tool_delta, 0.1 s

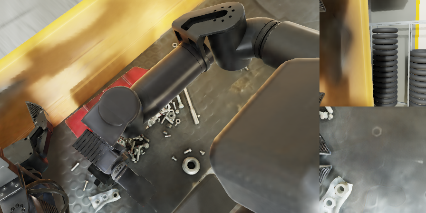R -119 775 125, -2 100 -1, -63 -2 -78, 16. L -318 518 207, -52 28 81, 84 -2 55, 103. Camera 789, 0 92 40, 100 0 0

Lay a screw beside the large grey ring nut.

R500500500500500500498
